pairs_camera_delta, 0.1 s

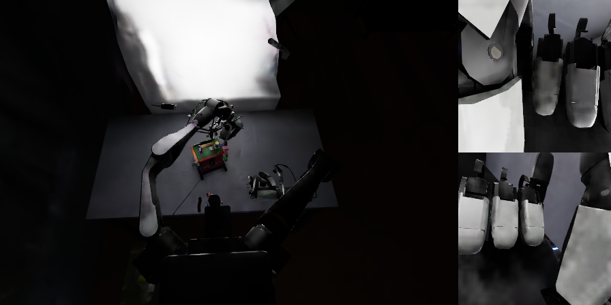R 124 114 1200, -36 -31 88, 89 -39 23, 34, tips 39 104 71, 42 44 77, 24 76 9, 40 74 -4, 55 72 -17. L -16 -59 1230, 4 96 29, 64 -25 73, 0, tips 33 -83 68, 32 -56 70, 19 -71 12, 33 -72 -1, 47 -71 -13. Camera 1194, 1 -48 -88

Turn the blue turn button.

R: position x=+0 y=+0 z=+0 rotation rx=-0.1 ry=-0.1 rz=+0.1 grip=+6 thumb thumb_x=+0 thumb_y=-1 thumb_z=+0 index index_x=+0 index_y=+1 index_z=+0 middle middle_x=+0 middle_y=+0 middle_z=+0 little little_x=+0 little_y=+0 little_z=+0 | L: position x=+8 y=+14 z=-8 rotation rx=-0.8 ry=+4.8 rz=+8.6 ring ring_x=+0 ring_y=+0 ring_z=+0
